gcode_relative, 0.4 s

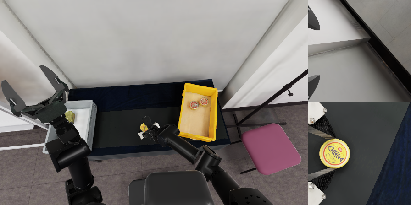R 515 89 18, 43 25 -87, 49 -87 -1, 75. L 431 384 912, 50 20 84, 63 -75 -20, 83. Camera 137 48 1267, 43 -3 -90, -7 -100 0

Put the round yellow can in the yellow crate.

T1 G91 G1 X0.0 Y-20.2 Z40.3 A-0.4 B-0.6 C-1.8 S51.6
